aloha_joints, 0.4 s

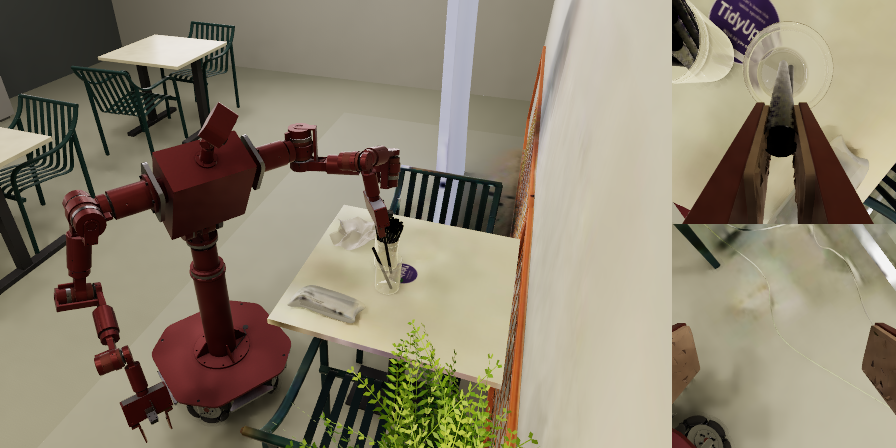R joints 119 -75 -86 -76 19 53 -8, 473 -413 -216, 42 0 -91, -1 -100 -1, 74. L joints -30 44 -17 -111 -86 113 -129, 535 453 247, 13 17 -98, 91 -41 5, 8. Base. Head 44 49. Camera 1604 -521 1266, -67 49 -56, 59 81 0
[-0.530, 0.766, -0.301, -1.939, -1.507, 1.965, -2.247, 0.11, 2.073, -1.312, -1.507, -1.320, 0.332, 0.922, -0.141, 1.00, 0.000, 0.000, 0.000, 0.772, 0.849]

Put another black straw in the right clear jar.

[-0.396, 0.722, -0.273, -1.973, -1.389, 1.885, -2.218, 0.04, 2.073, -1.312, -1.507, -1.320, 0.332, 0.922, -0.141, 1.00, 0.000, 0.000, 0.000, 0.771, 0.849]
